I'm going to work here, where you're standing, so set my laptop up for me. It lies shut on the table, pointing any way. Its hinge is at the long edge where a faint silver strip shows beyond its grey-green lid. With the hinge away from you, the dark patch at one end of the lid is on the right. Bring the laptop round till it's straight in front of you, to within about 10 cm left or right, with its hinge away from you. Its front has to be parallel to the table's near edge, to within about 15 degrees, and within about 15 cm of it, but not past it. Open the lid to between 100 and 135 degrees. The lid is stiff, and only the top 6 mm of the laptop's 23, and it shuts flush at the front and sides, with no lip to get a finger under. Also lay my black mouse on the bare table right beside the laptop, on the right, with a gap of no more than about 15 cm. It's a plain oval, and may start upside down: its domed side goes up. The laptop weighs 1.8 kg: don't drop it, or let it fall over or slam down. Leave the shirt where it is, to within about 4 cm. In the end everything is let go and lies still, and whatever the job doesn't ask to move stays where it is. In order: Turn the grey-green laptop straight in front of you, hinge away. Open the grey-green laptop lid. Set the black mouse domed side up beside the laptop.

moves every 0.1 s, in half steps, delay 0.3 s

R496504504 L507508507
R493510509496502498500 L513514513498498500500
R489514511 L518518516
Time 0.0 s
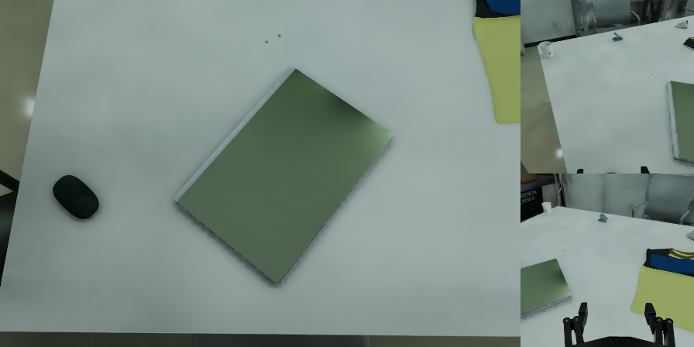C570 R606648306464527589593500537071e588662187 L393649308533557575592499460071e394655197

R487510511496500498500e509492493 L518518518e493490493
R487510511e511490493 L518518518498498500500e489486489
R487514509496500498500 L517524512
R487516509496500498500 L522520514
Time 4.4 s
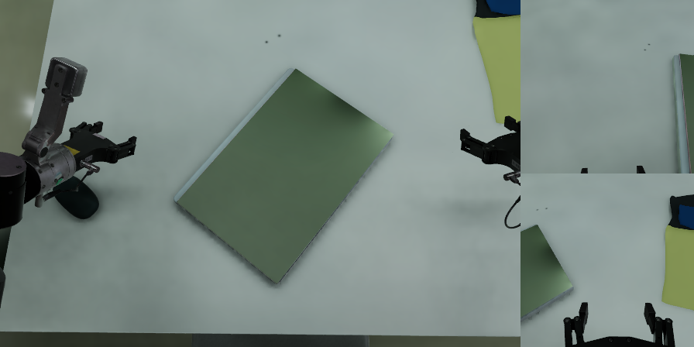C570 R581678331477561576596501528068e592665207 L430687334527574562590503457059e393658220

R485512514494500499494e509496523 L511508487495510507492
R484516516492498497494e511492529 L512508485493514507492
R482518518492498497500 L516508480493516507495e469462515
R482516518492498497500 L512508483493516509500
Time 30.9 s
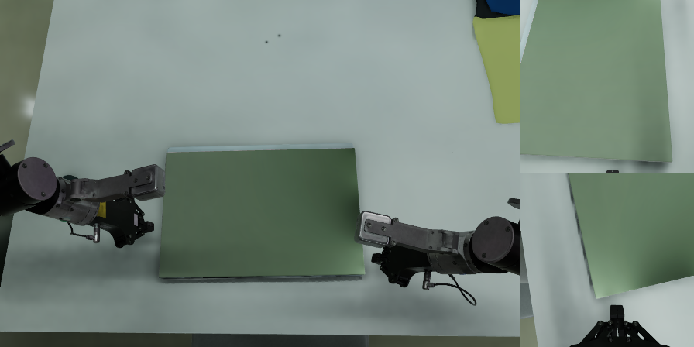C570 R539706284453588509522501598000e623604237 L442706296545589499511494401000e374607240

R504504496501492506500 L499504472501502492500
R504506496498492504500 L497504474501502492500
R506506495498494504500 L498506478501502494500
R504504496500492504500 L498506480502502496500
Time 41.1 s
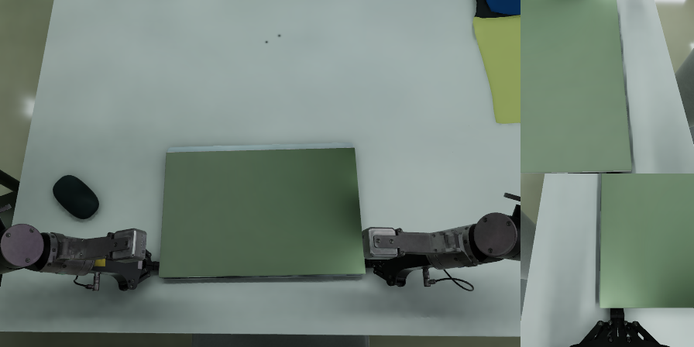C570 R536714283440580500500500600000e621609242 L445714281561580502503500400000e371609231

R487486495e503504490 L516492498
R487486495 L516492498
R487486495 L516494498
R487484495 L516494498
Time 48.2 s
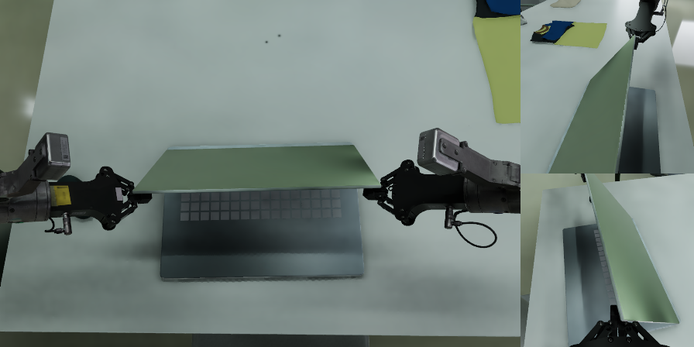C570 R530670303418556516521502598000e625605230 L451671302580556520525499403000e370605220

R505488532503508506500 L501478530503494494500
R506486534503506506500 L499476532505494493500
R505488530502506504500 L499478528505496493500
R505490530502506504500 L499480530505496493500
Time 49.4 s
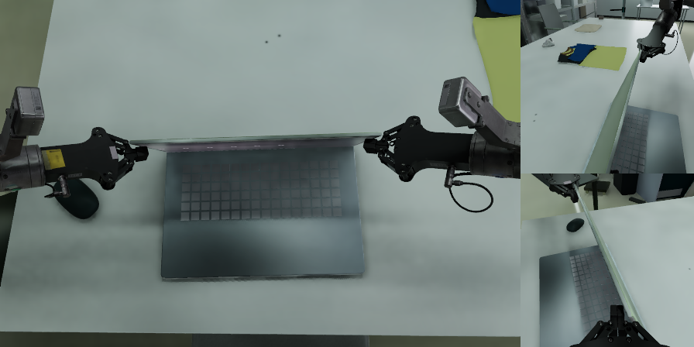C570 R529661318414543527530500595000e624607234 L451663316584545530534498406000e370606226

R505500528500506504500 L497488530503494494500
R505502528500504502500 L497488532504496496500
R505502532 L496488535504496496500
R505502532500504500500 L496488537
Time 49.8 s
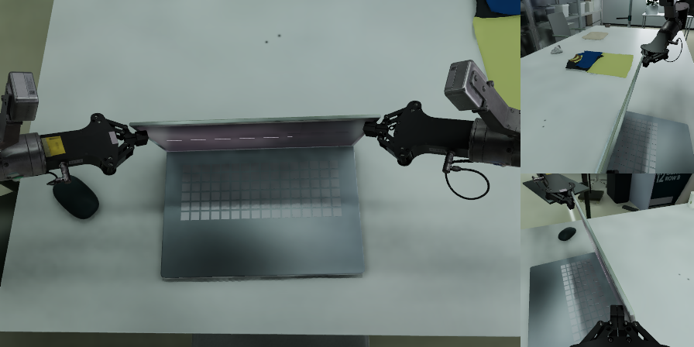C570 R529659323413540530533500594000e623608237 L451661321585541533537499407000e371607228

R505502532e494516515 L496488537
R505502528500504500500e493516513 L498488534504496498500
R505506528 L498490534
R505510530 L496490537
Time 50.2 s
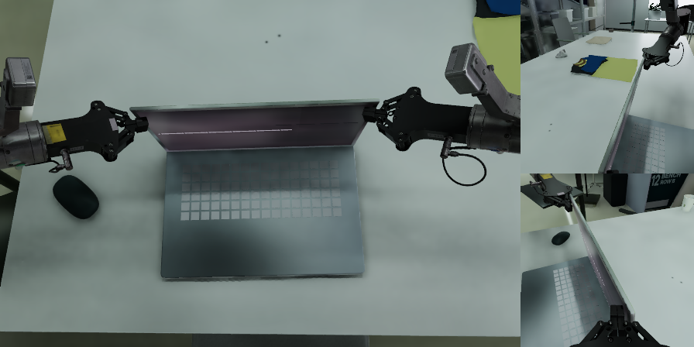C570 R529658330413538532535500594000e622609241 L451660327585539535538498408000e372608233

R503508530 L496490537
R503506530 L496490537
R505504528 L496490535
R505506528 L496492535
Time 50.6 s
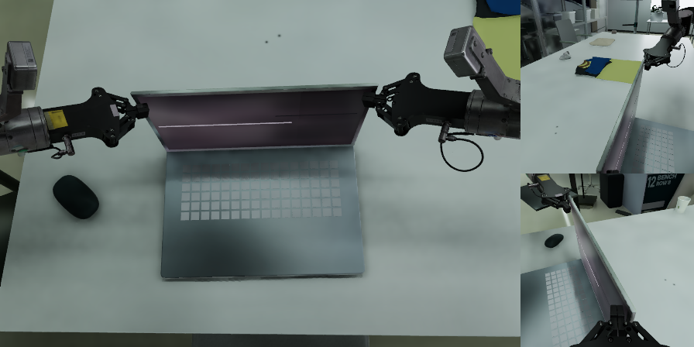C570 R529658335413537533536500593000e620611244 L451660333585538536539499408000e373609237

R505510530 L496492537
R503510532 L496494539
R503508532 L496494539
R505508528 L496492535
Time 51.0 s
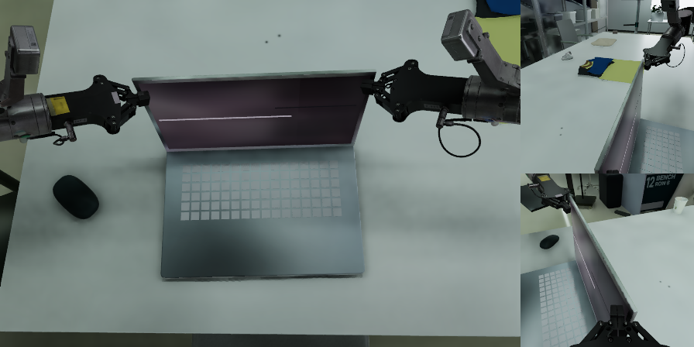C570 R529658341413537533536500593000e618611248 L451660338586538535539499408000e375610242

R505510528 L495494533
R503512528 L496496537e512516521
R503512530 L496496539e514518523
R505512530e482520520 L498500536
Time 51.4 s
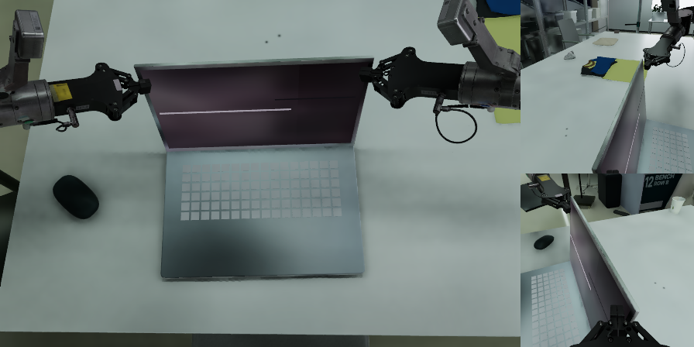C570 R529658346413537533536500593000e615612253 L451661343585538535539498408000e377611247

R505514526e484520518 L497500530
R505518526 L497502530
R505520526 L497502532
R504516520 L497500526
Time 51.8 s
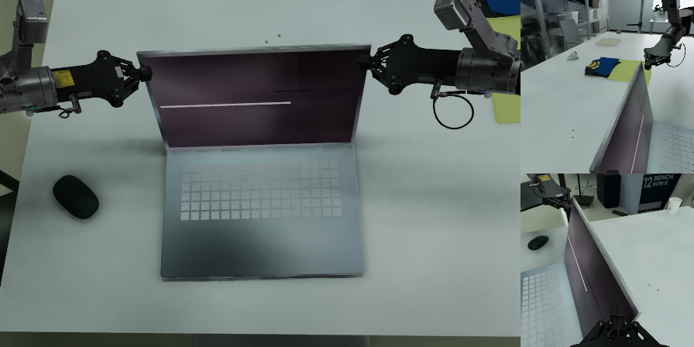C570 R529659351413537533536499593000e612614256 L450661349585538536539499408000e379613251

R503514514 L496498521
R505514512 L498498518
R514510501 L488494505
R523506488 L481490492
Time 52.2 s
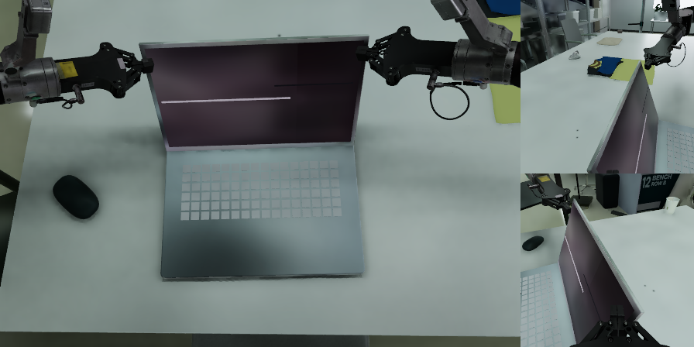C570 R529660356413537534536500593000e609616260 L450663354585538536539499408000e382614255

R530504481 L478488484
R526504483 L486488485
R527504485498500498514 L485488488502502500514
R529504487498500500506 L481488488502502500505
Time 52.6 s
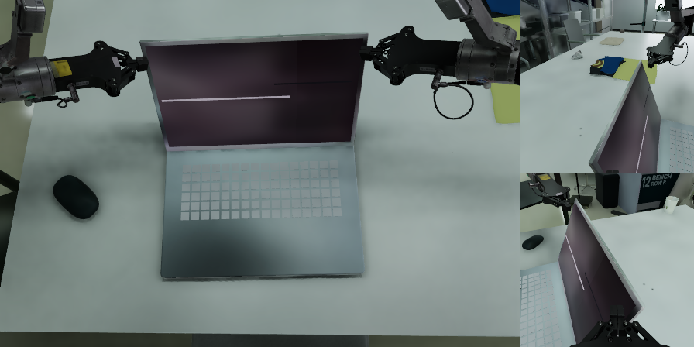C570 R531660356413537534536500593000e610616259 L448663354585538537540499408000e382614254

R533504488 L479490488
R533504486 L479490488
R533506486 L481490488
R533504486 L479490488500500500505
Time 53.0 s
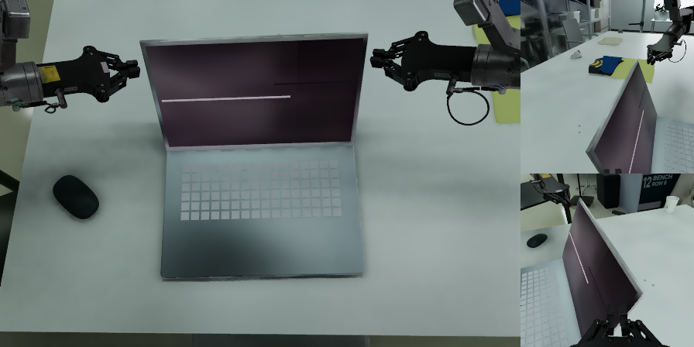C570 R536659353413536533536500593005e612615256 L444662351585538536540499408004e380613252

R525506491 L487490491500500500505
R525504493500500498531 L487490493502500498529e495506487
R529504493500500498531 L487490491502500498529e495506487
R538502494498502498522 L483492490500500500520
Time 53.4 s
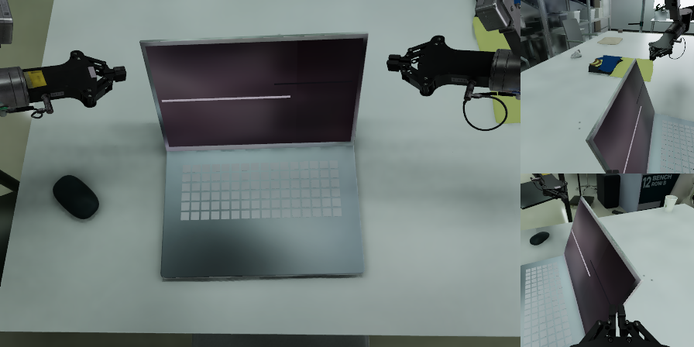C570 R541659350413536533536500593003e615614253 L440661349585538536540499408001e378613249

R536502494498502498506 L485492490500500500505
R536500496e508508485 L485488492
R536500496e506508485 L485488492
R534504494 L485488494
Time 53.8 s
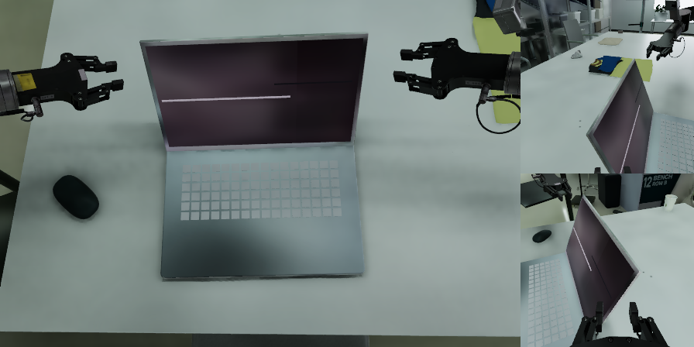C570 R545658349413536533535500594033e616614251 L437660347585538537540499408029e377613247

R528508495 L489488495
R526504495500502498537 L492486497502500500540
R526504495500502498537 L492486497502500500540
R526504495498502498526 L493488495502500500529
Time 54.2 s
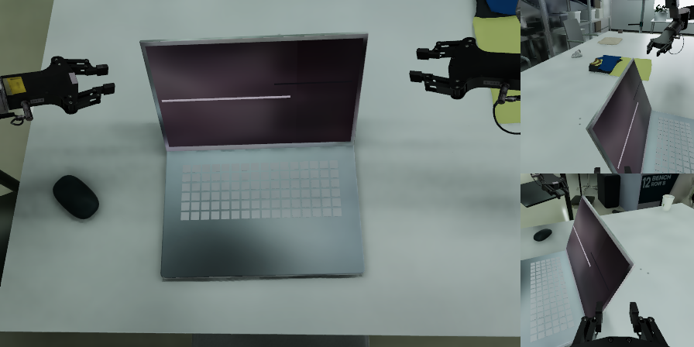C570 R551656348413536533535500594033e617614249 L434659345585538536540499408030e376613245

R524506495498500498508 L493490495502500500510
R522504498 L494490497
R520502500 L494490497
R520502498 L496490496
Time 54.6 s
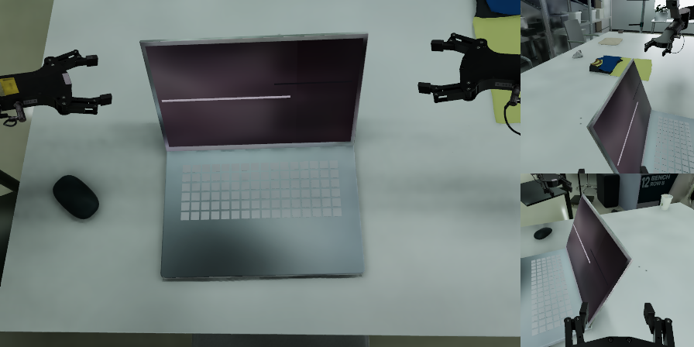C570 R554656347413536533535500594069e618614247 L432658345585538537540499408069e376612243

R518502498 L496490498
R516504498 L498490498
R516504498 L496490498
R516504498 L496490498
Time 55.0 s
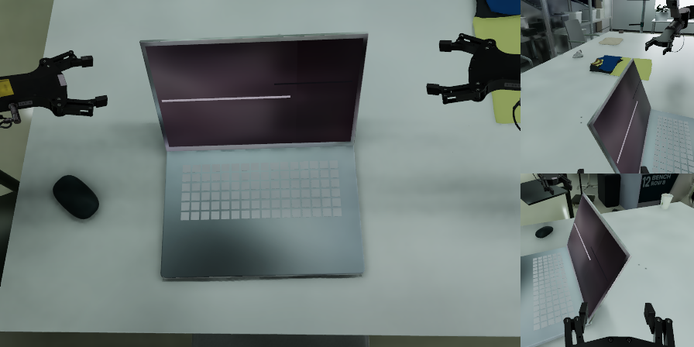C570 R557655346413537533535500594070e618613247 L431658344585538537540499408070e375612243

R516504500 L496490498
R514502501 L496490498
R514502499 L498490498
R514502499 L498490498
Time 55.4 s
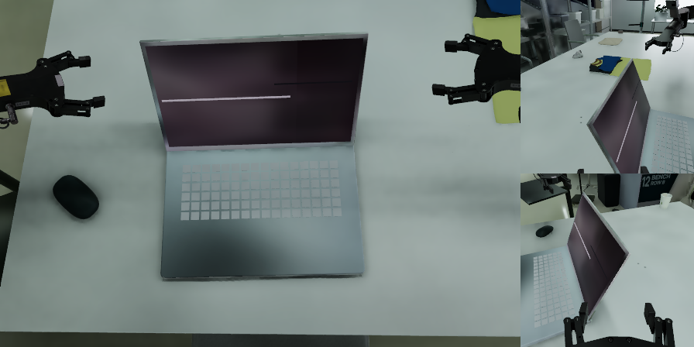C570 R559655346413537533535500594070e619613246 L430657343585538537540499408070e375612242

R516504498 L498492498
R514504499 L498492498
R516504498 L496492498
R514504499 L496490498
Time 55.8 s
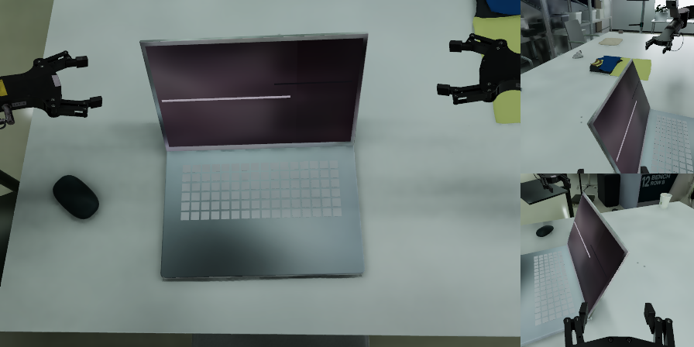C570 R560655346413537533535500594070e619613246 L429657343585538537540500408070e375611242

R512504501 L498490500
R508504501 L498492500
R508504499 L500494500
R506504499 L500494500
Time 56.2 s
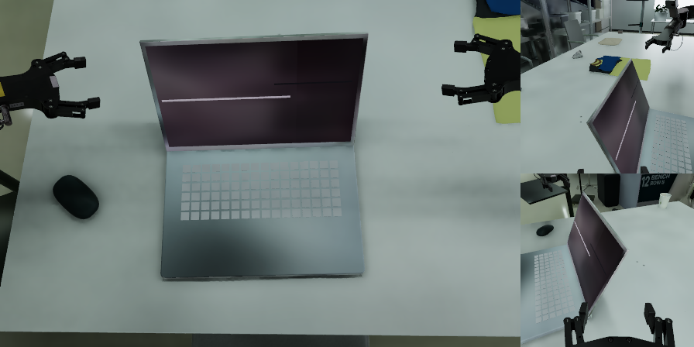C570 R562655345413537533535500594070e619613245 L429656343585538537540500408070e374611241

R506504499 L500494500
R504504500 L502496500
R504504500
R502504500
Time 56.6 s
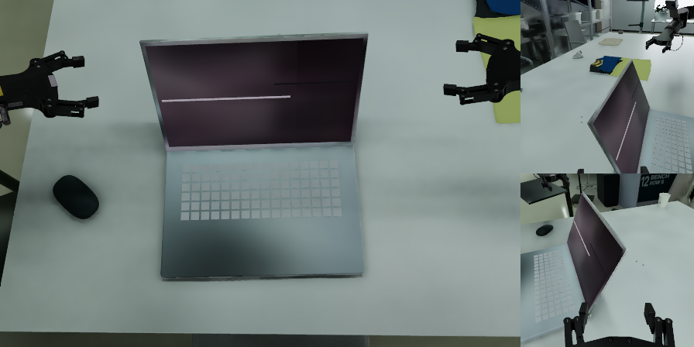C570 R562654345413537533535500594070e619613245 L428656343585538537540500408070e374611241

hold
hold
hold
hold
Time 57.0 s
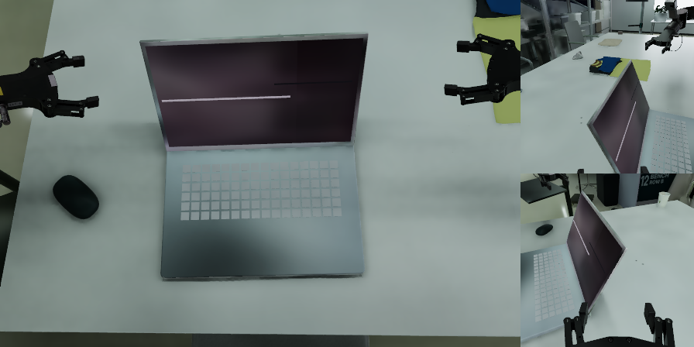C570 R563655345413537533536500593070e619613245 L428656343585538537540500408070e374611241

L492508497501506506500
L485518492501514512500
L481524492501514514500
L485520494501510512500
L485520494501512512500
L483524492501514512500
L481526492499514514500
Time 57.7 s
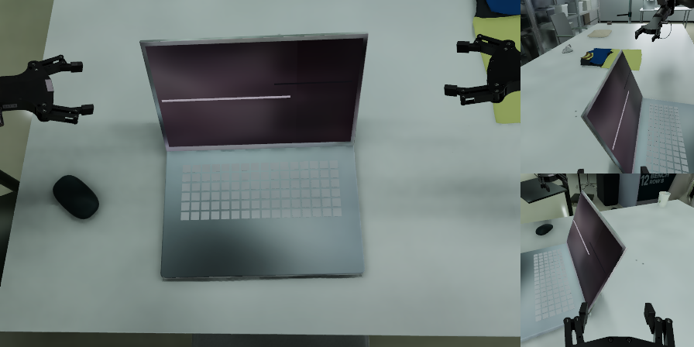C570 R563655345413537533536500593070e619613245 L426658341585543531533503406070e375611243

L483522492499512512500
L485518494501512512500
L483524490501514514500
L481524490501514514500
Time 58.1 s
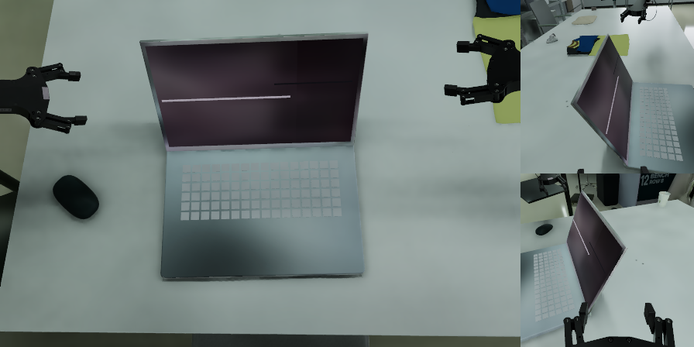C570 R563655345413537533536500593070e619613245 L423663339583550523522507403070e377611247

L483520494501510512500
L485520494501512512500
L483524490501514514500
L477526488500514518500
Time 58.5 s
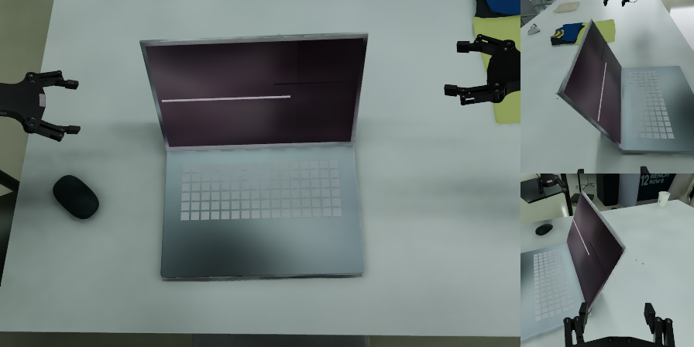C570 R563655345413537533536500593070e619613245 L419667337580558516512510401070e379611250

L481518490499512514500
L481520492501512514500
L479522490502514516500
L479526488500514516500e521474526
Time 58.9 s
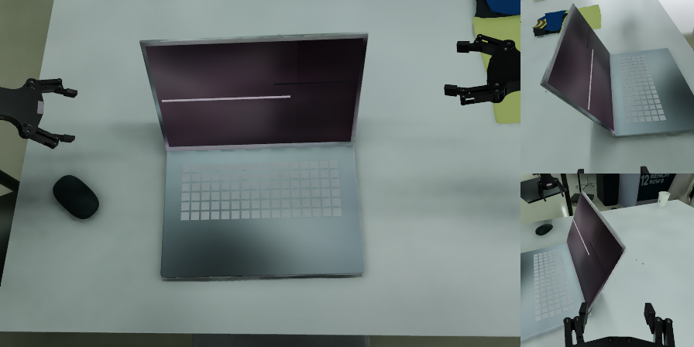C570 R563655345413537533536500593070e619613245 L417670335577563510503512401070e380606254

L481520492499512514500
L479520492501512514500
L481522490501514514500
L481524488500516516500
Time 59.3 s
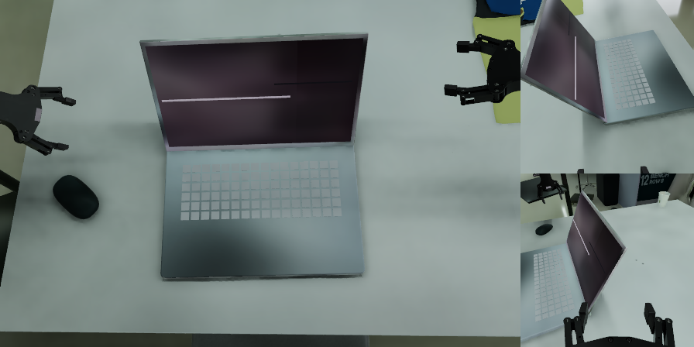C570 R563655345413537533536500593070e619613245 L413675333571571503491513401070e384601259

L483520490499512514500
L481518492501512512500
L479522490501514514500
L479526488502514516500e498514500
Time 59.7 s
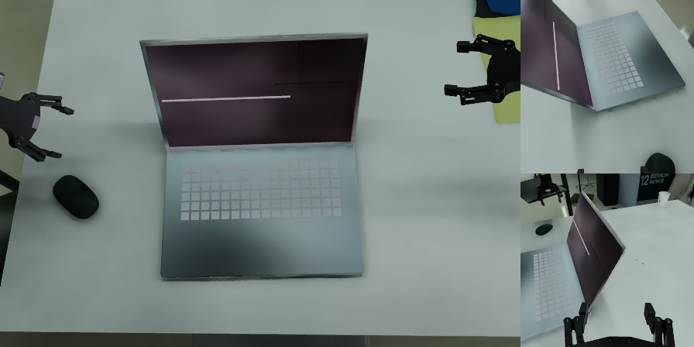C570 R563655345413537533536500593070e619613245 L410679331564577497480513403070e386599262

L485522490501512512500e495516494
L491518491501510508500
L485524488499514512500
L483524488501514514500
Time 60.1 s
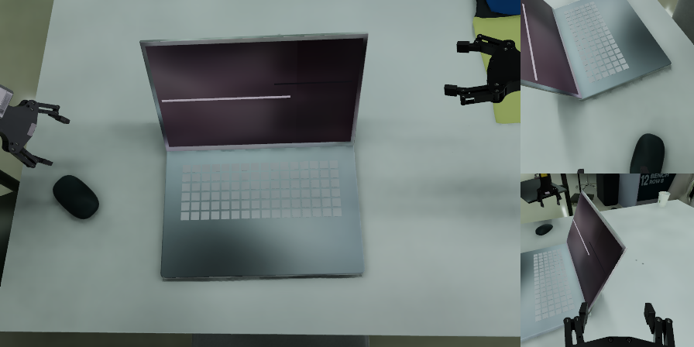C570 R563655345413537533536500593070e619613245 L406683329555583493470512406070e387599263

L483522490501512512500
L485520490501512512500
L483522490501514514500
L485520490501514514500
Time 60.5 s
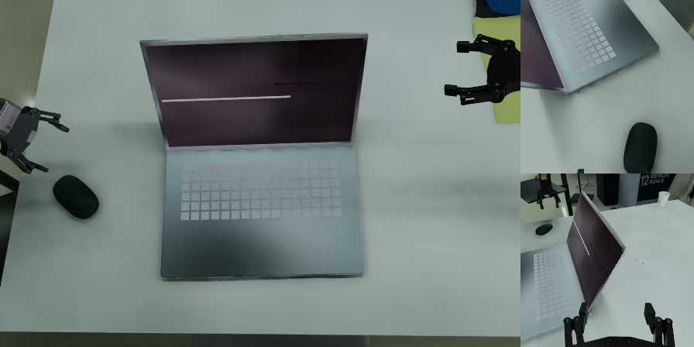C570 R563655345413537533536500593070e619613245 L403687327547587489460510409070e387600263

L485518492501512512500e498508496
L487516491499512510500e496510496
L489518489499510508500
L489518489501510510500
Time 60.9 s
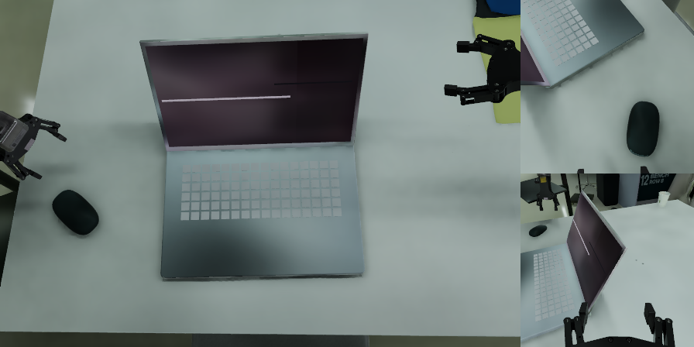C570 R563655345413537533536500593070e619613245 L399691326538592487451508413070e388599263

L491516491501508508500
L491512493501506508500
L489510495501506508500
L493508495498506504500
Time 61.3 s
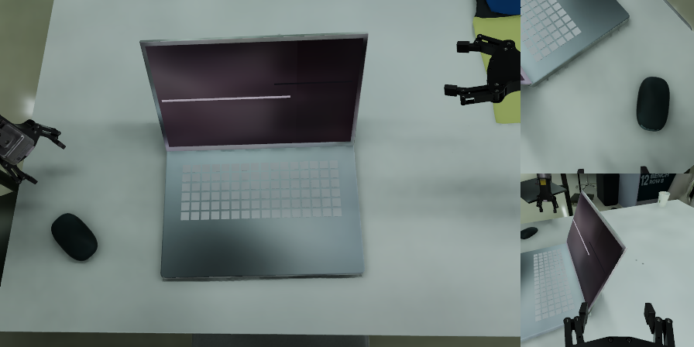C570 R563655345413537533536500593070e619613245 L397694324531594485444505417070e387600263

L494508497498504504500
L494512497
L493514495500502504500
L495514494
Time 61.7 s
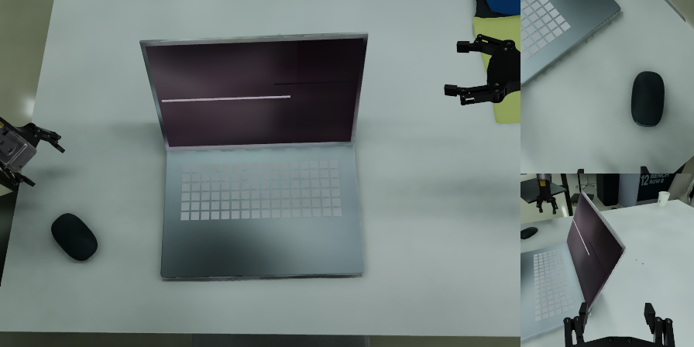C570 R563655345413537533536500593070e619613245 L396695323527595484441503420070e387600263

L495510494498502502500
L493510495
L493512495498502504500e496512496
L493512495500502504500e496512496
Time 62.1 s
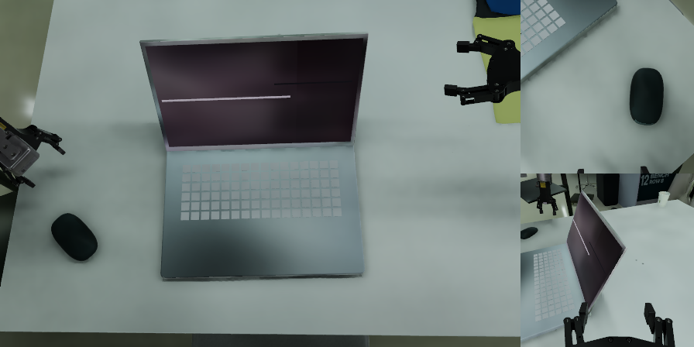C570 R563655345413537533536500593070e619613245 L395697323525596484440503420070e387600263

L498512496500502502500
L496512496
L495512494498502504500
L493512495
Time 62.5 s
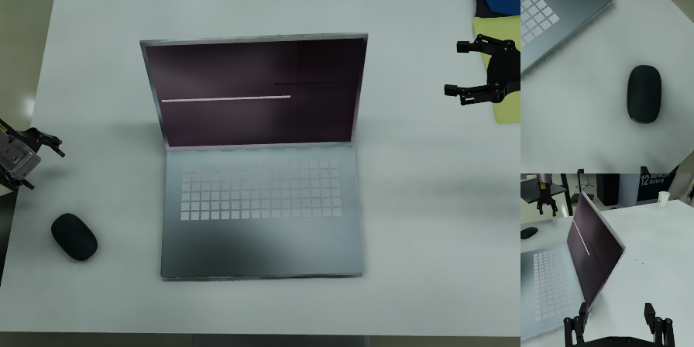C570 R563655345413537533536500593070e619613245 L394698323523596484438502421070e387602262

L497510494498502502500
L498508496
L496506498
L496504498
